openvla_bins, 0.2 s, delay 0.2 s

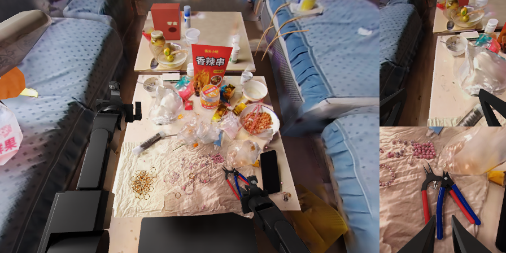R 218 250 681, -16 -19 97, 96 -24 11, 21. L -249 -85 643, -9 -45 89, 99 4 12, 99. Base. Camera 771, -1 -50 -87

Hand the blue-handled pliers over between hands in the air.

128 129 129 127 128 128 51 128 128 128 128 128 128 252 128 128 128
